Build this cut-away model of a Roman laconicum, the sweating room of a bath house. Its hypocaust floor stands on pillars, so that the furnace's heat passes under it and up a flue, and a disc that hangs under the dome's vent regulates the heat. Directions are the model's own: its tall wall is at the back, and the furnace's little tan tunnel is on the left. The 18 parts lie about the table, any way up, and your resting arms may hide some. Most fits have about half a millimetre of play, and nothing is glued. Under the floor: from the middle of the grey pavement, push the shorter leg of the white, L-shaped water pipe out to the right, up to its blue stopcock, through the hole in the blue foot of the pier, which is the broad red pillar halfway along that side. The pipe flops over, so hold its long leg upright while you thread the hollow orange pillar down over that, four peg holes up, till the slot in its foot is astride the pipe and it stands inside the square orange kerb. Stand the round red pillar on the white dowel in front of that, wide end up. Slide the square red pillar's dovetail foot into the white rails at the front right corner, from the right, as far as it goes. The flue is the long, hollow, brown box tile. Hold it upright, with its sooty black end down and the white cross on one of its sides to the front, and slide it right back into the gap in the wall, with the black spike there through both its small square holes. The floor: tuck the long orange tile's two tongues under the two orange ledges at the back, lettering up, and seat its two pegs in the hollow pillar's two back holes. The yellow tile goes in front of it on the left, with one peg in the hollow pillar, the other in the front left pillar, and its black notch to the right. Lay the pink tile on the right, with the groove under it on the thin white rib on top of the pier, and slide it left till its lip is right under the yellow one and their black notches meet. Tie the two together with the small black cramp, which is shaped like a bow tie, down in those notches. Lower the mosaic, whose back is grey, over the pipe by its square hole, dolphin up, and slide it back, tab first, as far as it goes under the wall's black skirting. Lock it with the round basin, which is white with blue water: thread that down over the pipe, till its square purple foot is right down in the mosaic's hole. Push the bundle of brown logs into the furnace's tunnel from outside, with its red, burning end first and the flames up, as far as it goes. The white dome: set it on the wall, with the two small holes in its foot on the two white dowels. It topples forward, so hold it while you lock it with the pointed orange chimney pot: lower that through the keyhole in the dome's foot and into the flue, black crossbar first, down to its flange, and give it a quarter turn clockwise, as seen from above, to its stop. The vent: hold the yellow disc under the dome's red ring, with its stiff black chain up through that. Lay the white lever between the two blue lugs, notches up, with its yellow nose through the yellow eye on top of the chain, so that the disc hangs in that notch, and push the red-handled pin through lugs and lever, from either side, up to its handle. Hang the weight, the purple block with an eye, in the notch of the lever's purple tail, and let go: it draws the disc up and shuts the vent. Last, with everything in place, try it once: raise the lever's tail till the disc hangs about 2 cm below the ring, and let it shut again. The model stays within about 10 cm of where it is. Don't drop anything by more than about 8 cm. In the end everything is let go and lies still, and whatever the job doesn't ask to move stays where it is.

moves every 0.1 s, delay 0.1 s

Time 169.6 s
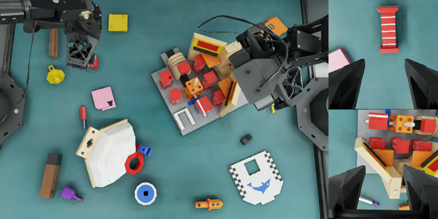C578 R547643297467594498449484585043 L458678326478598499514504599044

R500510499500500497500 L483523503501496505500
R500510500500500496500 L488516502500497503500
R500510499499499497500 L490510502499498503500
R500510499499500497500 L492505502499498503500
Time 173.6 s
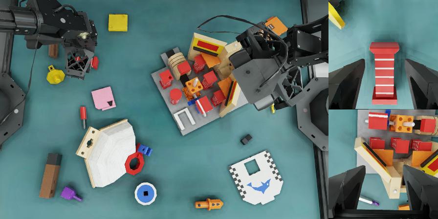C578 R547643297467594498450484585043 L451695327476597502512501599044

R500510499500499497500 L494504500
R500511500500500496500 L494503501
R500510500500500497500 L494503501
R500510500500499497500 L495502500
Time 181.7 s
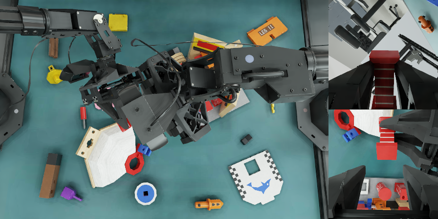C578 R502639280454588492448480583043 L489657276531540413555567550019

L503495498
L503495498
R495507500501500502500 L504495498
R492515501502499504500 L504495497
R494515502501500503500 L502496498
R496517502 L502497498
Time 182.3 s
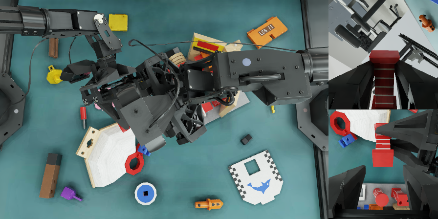C578 R499641280450586493449477583043 L490656276531539413555567550019

R496518502501500500500 L502497498
R497518502 L502496499
R499516502502499499500 L502497499
R499514501 L502497499
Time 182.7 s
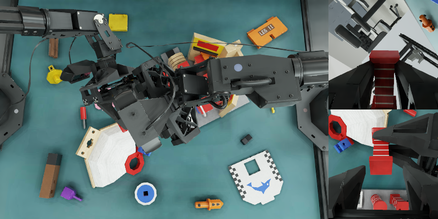C578 R497644280448585494450476583043 L490656276531539413556567550019

R499513500 L502496499
R499514501 L502497499
R500512501 L502497498
R500511501 L502497499
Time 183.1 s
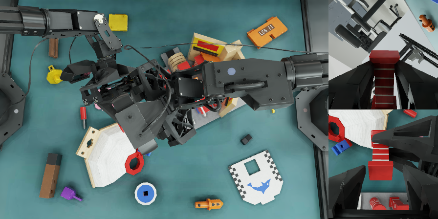C578 R496647280448585494450475583043 L490656276531539413556567550019

R501511501 L502497498
R502510501 L502496499
R503507501 L502497499
R503506502 L502497498
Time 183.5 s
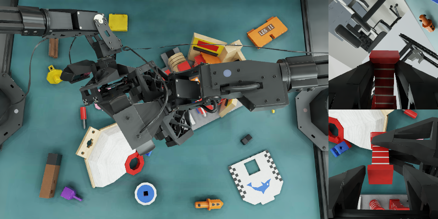C578 R495648280448585494450475583043 L490656276531539413556567550019

R503506501 L502497499
R503507501 L502497499
R504506501 L502497498
R504506502 L502497499
R503506501 L502496499
R503506501 L501497499
R504506501 L502497499
R504506501 L502497499
R504506501 L502497498
R504506502 L502497499
R503505501 L502496499
R504506501 L502496499
R504506501 L502496498
R503506501 L502497499
R503504501 L502497499
R504506501 L501497498
R504506501 L502497499
R503505501 L501498500
R503505501 L501497500
R503506501 L501497500
R504506501 L501498500
R503505501 L501498500
R503505502 L501498500
R503506501 L501498500
R503506502 L501498500
R504506502
R504506502 L501498500
R503505502 L501498500
R503506502 L501498500
R504506502
R504506502
R503506502
R503506503
R503506502
R504505502
R503506502
R503505502
R504506502
R503505502
R504506502
R503506502
R503506502
R503505502
R504506502
R504505501
R503504502
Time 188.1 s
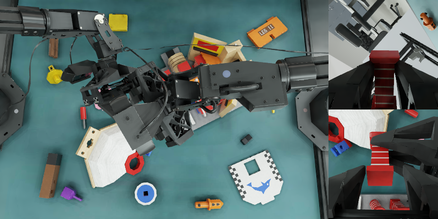C578 R495649280449586494449476583043 L490656275531539413556566550019

R502503501
R502502502
R502502501
R502502501
R502502502500500500460
R502503502500500500460
R501501502500500500472
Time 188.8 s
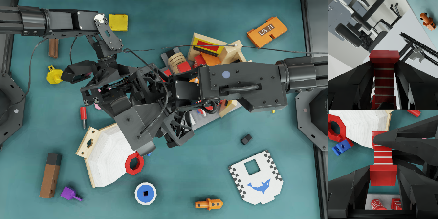C578 R496650280449586493449476582026 L490656275531539413556566550019

R501500503500500500475
R501500503500500500475
R501500503500500500475
R501500503
R501499503
R501500502
R501500503
R501500502
R501500502
R501500502
R501500502
R501500503
R501501502
R501500502
R501500502
R501501502
R501500503
R501500502
R501501502
hold
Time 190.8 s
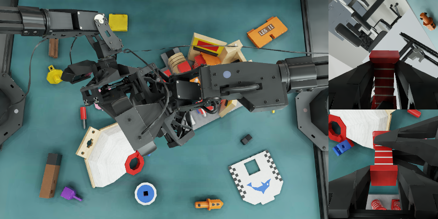C578 R496649280449586493449476582026 L491656276531539413556566550019

hold
hold
R500501502
hold
R500501502
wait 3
L499500500500501500515
L499500499500501500515
L499501500500500500512
R499500496
R499499496
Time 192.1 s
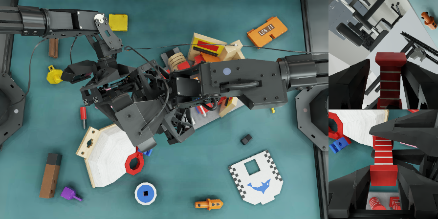C578 R496650281449586494449476583026 L490655275531538413557566549033

R499500496
R499500496
R507509491500500495490 L496498509
R514519486499500489490 L492495517
R527531480500501480490 L489491525
R537542473500502474490 L487486528
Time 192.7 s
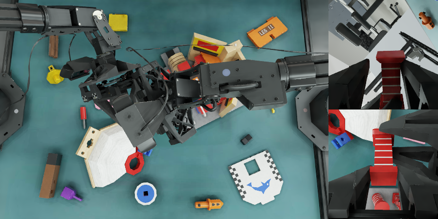C578 R500654280458591495449481584026 L489655280531539413556566550034

R545542472502503471490 L486476524502500499500
R548538474504503471490 L485471519503500499500
R553533479506504470490 L483462515506499496500
R556530481508505469490 L481455513508499493500
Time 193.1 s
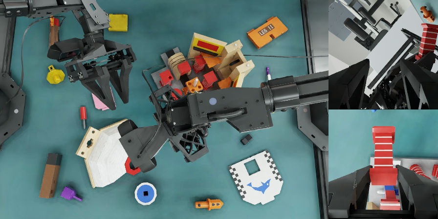C578 R517667273492600500450496586026 L483645286532541414558563552034

R549525487509504473490 L478450517510498487500
R540521490509503477490 L477448522512497483500
R525519496506502485490 L481453522514496477500
R514520501504501491490 L486459518516497472500
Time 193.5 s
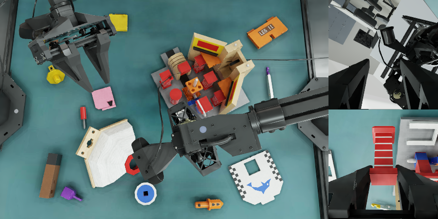C578 R530674271520598510454500589026 L476627292543544421568541561034

R507514501502500496490 L495479488511501479500
R504508499 L502497461505504488500
R503504498 L503510444500506498500
R502503498 L500514439498507503500
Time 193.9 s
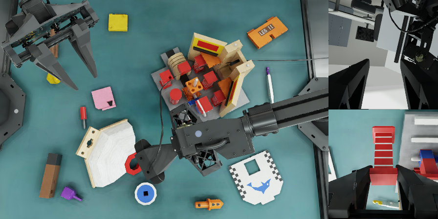C578 R531676272522597511454500589026 L474621283550542424577519561034

R502503498 L495515448497505506500
R503503498 L493516454497505507500
R502502498 L493514466498503507500
R502502498 L495512473498503506500
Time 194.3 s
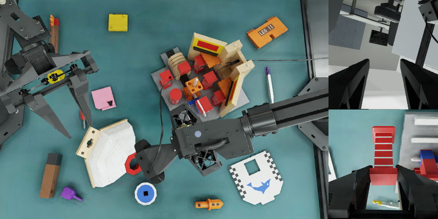C578 R531677272522597511454500589026 L471624265542543420579525555034

R502501497 L498509486499501504500
R502502498 L500508495499500503500
R502501497 L502506500499499503500
R502501497 L503506500499499503500
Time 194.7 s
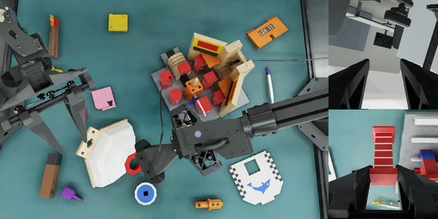C578 R531677272522597511454500589026 L470625262540543419580526554034

R502501498 L504505500
R502501498 L503505501
R502501498 L503505501
R502501498 L503506501
R502501498 L503505501
R501501498 L503505500
R501501498 L503506500
R501501498 L503505500
R502501498 L503505500
R501501498 L503505500
R501501498 L503505500
R501501498 L503505500
R501501498 L503506500
L503505500
L503504500
R501500498 L502505500
R501501498 L502505500
L502505500
L502505500
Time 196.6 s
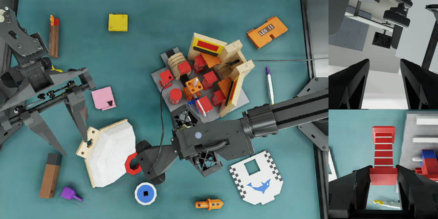C578 R532677271523597511454500589026 L470626262541543420579527555034

L502505500
L502505500
R499505502503501495490 L503505500
R499510506506501490490 L503505500
R497510508506501489490 L503504500
R494506507505501492490 L502504500
R493503507503501495490 L502504500
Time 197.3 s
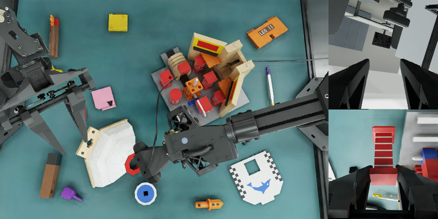C578 R533682273536592518455500589026 L470626262541543420579527555034

R493502507 L503505500
R493500508 L502504500
R492500509 L502505500
R492500509 L502504500
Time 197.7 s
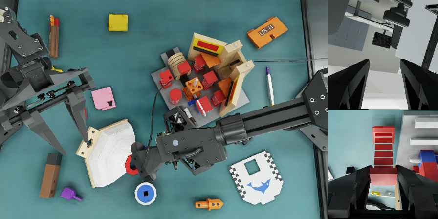C578 R532684275539590519455500589026 L470626262541543420579527555034

R492499508 L503505500
R493499507 L503504500
R494497506 L502504500
R494497504 L502505500
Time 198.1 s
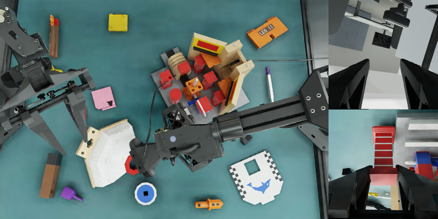C578 R531684276539590519455500589026 L470626262541543420579527555034

R495496504 L502505500
R495496503 L503504500
R495496503 L502504500
R495496503 L502505500
R495496503 L502505500
R495496503 L502505500
R495496503 L503504500
R495496503 L502505500
R498497502 L502504500
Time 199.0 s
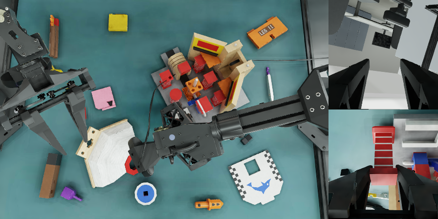C578 R530684277538591519455500589026 L470626262541543420579527555034

R498497501 L503504500
R499498501 L503504500
R499498501 L502505500
R498497501 L502504500
R498498501 L502504500
R499498501 L502505500
R498498501 L502505500
R499498501 L502504500
R499498501 L503504500
R499498501 L502505500
R499498501 L502505500
R499498501 L502504500
R499498501 L502504500
R499498501 L502505500
R497498504498501501490 L503505500
R496499505497502502490 L503504500
R496499506497502502490 L503505500
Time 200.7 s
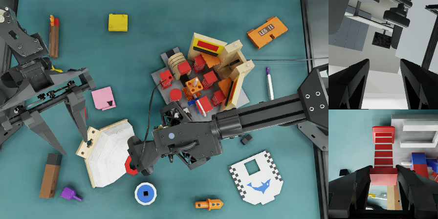C578 R530684278538591518456501590026 L470626262541543420579527555034

R497499505 L502505500
R498499504 L503504500
R500500500500500500490 L503505500
R500500500 L503504500
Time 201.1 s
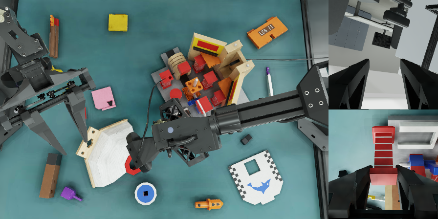C578 R530684278537591516456502590026 L470626262541543420579527555034

L502505500
L502504500
R499500503 L502504500
R498500505 L503505500
R497500506 L503505500
R497500508500500501490 L502504500
R498503507501500500490 L502504500
R498506507 L503504500
R497505507 L503505500
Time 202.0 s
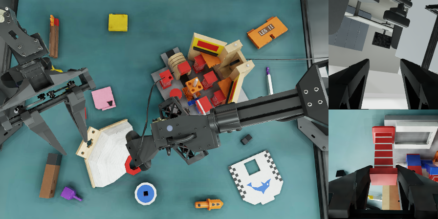C578 R529684279537591517456502590026 L470626262541543420579527555034

R496505508501500499490 L502505500
R495505510 L503505500
R495505512502500500490 L502504500
R495505513 L502504500
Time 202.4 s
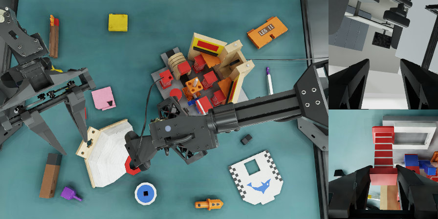C578 R529684280538591517455502589026 L470626262541543420579527555034

R500500500500500500490 L502504500
R500500500 L503504500
R500501502 L502504500
R500501502 L502504500
L502504500
R499501503501501500490 L502504500
R499502504503502501490 L502504500
R498502506 L502503500
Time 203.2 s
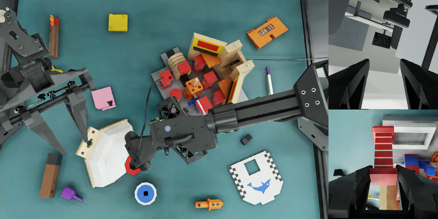C578 R529684280538591518455501589026 L470626262541543420579527555034

R497502506 L502503500
R496502508 L502504500
R496502509 L502504500
R496502510 L502503501
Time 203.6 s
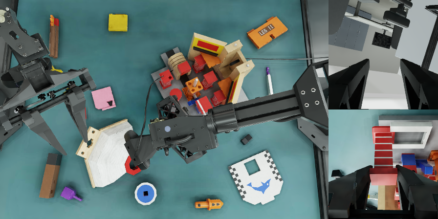C578 R528684281538591519455500589026 L470626262541543420579527555034

R494502512 L502504500
R494502513 L502504500
R495502513500500501490 L502504500
R495502512 L502504500
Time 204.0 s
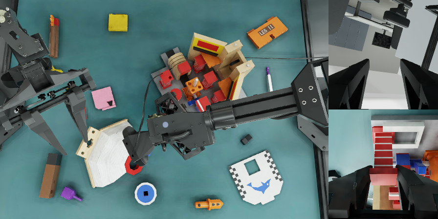C578 R527684283537591519455500589026 L470626262541543419579527555034

R494502513 L502504501
R493502514 L501502500
R494502513
R495502511
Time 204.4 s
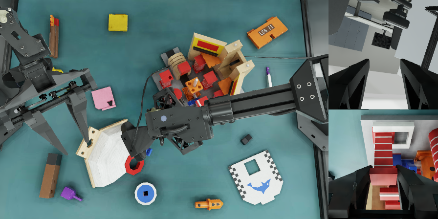C578 R526684286537591519455500589026 L470626262540543419579528555034

R495502510
R494502510
R495502510
R495502510
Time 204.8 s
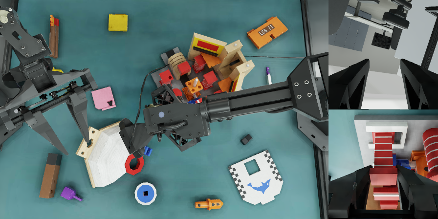C578 R525684287537591519455500589026 L470626262540543419579529555034

R495502510
R495502511
R495502510
R496502508
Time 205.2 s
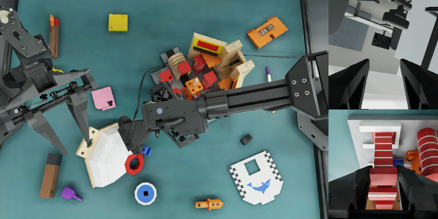C578 R524684289537591519455500589026 L470627262540543419579529555034

R497502506
R497502506
R497502506
R497502506
R497502506
R497502507
R497502506
R497502506501501501514
R497502507500501501512
R497502506500501501509
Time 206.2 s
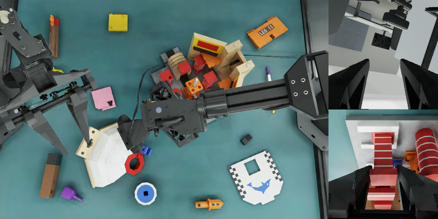C578 R524685290537591519455500589037 L470627262540543419579529555034

R498499504
hold
hold
R496491498 L496509495504503501515
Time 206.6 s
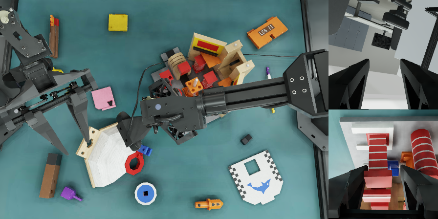C578 R523685291537591519456500590037 L470627262540543419579529555034

R493481495 L492519491508505502515
R490472494 L483533484513510504509
R490468494 L476546481517514506500
R498460499500499506500 L469555480522518505500
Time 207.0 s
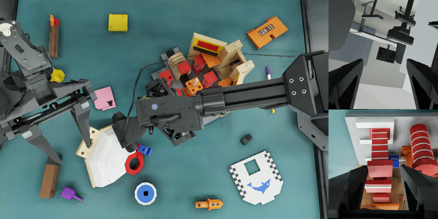C578 R521677289537591518456500590037 L465638256528559424584524549048

R506454501499499511500 L464560482526521504500
R513447503498499516500 L461561487528524502500
R520447506498499517500 L460560492529526500500
R520460506498499514500 L461556498528528498500
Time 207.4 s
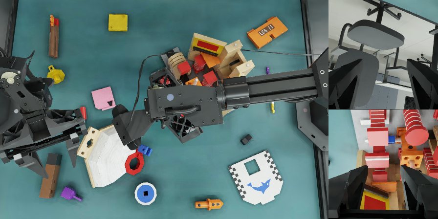C578 R524663290523596517456495589037 L453656252509579439594514532048

R517470506499500511500 L463552502527529496500
R511484503499500506500 L468546507526529494500
R506492501499500503500 L471542508524529493500
R503497500 L479536507518522494500
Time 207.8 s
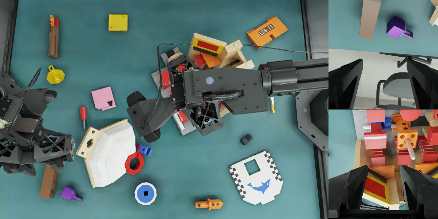C578 R527656291514598516456492589037 L441672252498593465600503501048

R503498500 L487531505512516496500
R503498500 L493527503507509498500
R502496500 L495525501504505499500
R502497499 L496516501502503499500
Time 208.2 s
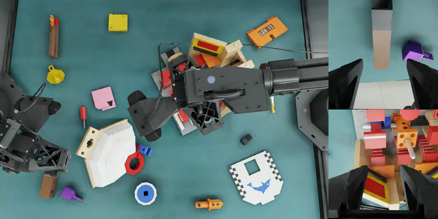C578 R527656292514598516456492590037 L439681252497596474599500489048

R502497500 L497509502502503500500
R502497500 L497505503
R502497499 L497503503
R502497500 L497502503
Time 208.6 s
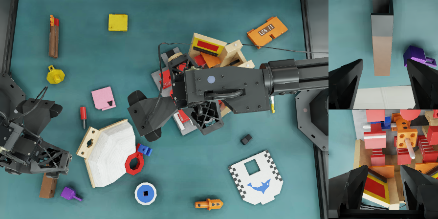C578 R527656292514598516456492590037 L438682252497597474599500488048

R502497500 L497503504
R502497499 L498503503
R502497499 L498502503
R502497500 L497502503
R502498500 L497503504
R502498500 L497503503
R502498500 L498502503
R502498499 L497502503
R502498500 L498502503
R502498500 L497503503
R501498500 L497503503
R501498500 L497503503
R502499499 L497503504
R502498500 L497503504
R501498500 L498502503
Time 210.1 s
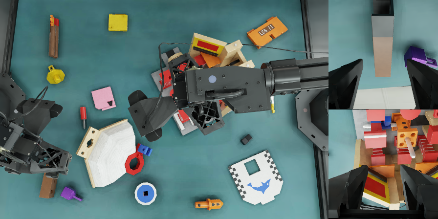C578 R527656292514598516456492590037 L438682252497597475599500488048

R501498500 L498501502
R501498499 L499501503
R501498499 L498501502
R501498500 L498501502
R501497500 L498502502
R501497500 L498511499
R501498500 L497519496
R501498500 L496517497
R501498499 L496516497500501501500
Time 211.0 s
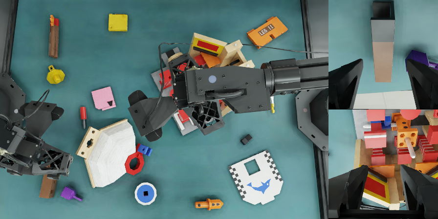C578 R527656292514598516456492590037 L438686251497597475599500487048

R501498500 L496516497
R501498500 L497516498
R501498500 L497512499
L497510499
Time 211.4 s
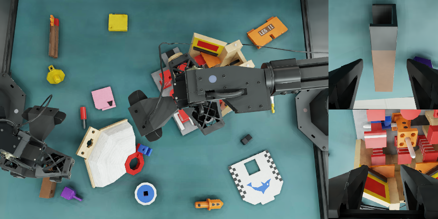C578 R527656292514598516456492590037 L438691249496597474599500488048

R501498500 L497509499
R501498500 L496510500
L497509501
L497509500
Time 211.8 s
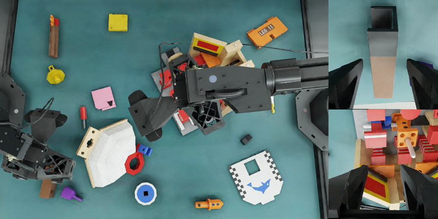C578 R527656292514598516456492590037 L438694248496597474599500487048

L497508500
L497506501
L496504502
L497502502
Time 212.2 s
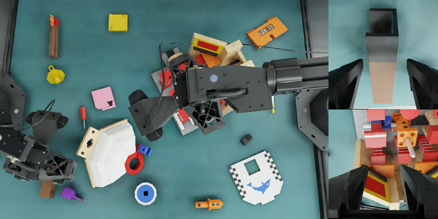C578 R528655292514598516456492590037 L438695248496597474599500488048

L497502502
L497502502
L497502502
L497502502
L497502502
L497501502
L497501502
L497501502
L498501502
L498501502
L497501502
L498501502
L498501502
hold
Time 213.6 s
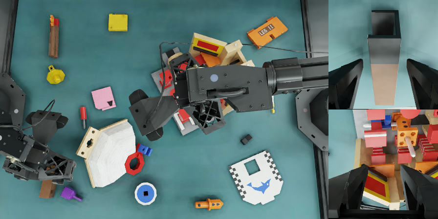C578 R528655292514598516456492590037 L437696248496597475599501487048

hold
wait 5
L501499500499500499460
L501499499499500500460
L501499500499500500466
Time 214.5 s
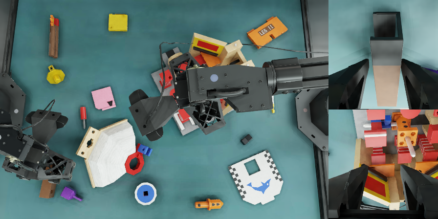C578 R528655292514598516456492590037 L437696248496597475599500485024

L501500500500499500478
L501500500500499500478
L500500500500499500478
R491498493494500507505 L501489500
R482495485487500513505 L501479500
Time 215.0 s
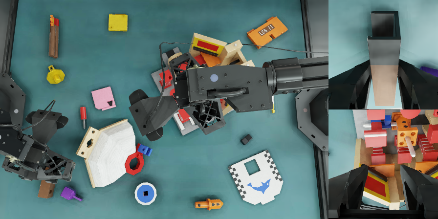C578 R527655291512598514456493590039 L436695249496597475599500485024

R470485479480500522500 L502469500500502499490
R464478477476501526500 L504463499499505498490
R459467478475504530500 L505459503502516494490
R459461479475505531500 L506457508504525491490
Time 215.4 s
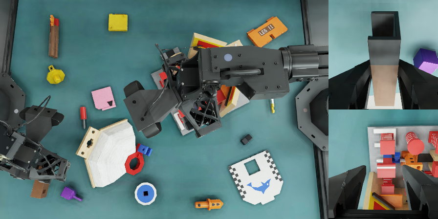C578 R515649283483598487458504591042 L436684250496597476597499477023

R462456485478506530500 L510463513507532487490
R466454490480507527500 L512470516509535486490
R470463493484507522500 L515477518511536486490
R473474495488506517500 L517480519513536487490
